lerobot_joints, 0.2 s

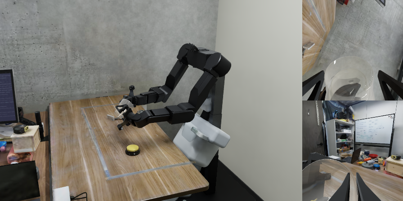R joints -30 8 36 -77 -23 2 -5, 580 12 234, 81 55 22, 56 -83 0, 10. L joints 37 1 9 58 100 30 -65, 609 69 192, 46 -88 7, 40 28 87, 92. Camera 1006 1678 870, -33 -88 -34, -94 35 0
{"right_j1.pos": -30.1, "right_j2.pos": 7.9, "right_j3.pos": 35.9, "right_j4.pos": -77.0, "right_j5.pos": -23.1, "right_j6.pos": 2.0, "right_j7.pos": -4.8, "right_grip.pos": 10, "left_j1.pos": 37.4, "left_j2.pos": 1.0, "left_j3.pos": 8.8, "left_j4.pos": 57.7, "left_j5.pos": 99.6, "left_j6.pos": 29.8, "left_j7.pos": -65.2, "left_grip.pos": 92}

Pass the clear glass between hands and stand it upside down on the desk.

{"right_j1.pos": -30.1, "right_j2.pos": 7.9, "right_j3.pos": 35.9, "right_j4.pos": -77.0, "right_j5.pos": -23.1, "right_j6.pos": 2.0, "right_j7.pos": -4.8, "right_grip.pos": 0, "left_j1.pos": 37.5, "left_j2.pos": 0.9, "left_j3.pos": 8.7, "left_j4.pos": 57.2, "left_j5.pos": 99.3, "left_j6.pos": 29.6, "left_j7.pos": -65.0, "left_grip.pos": 90}
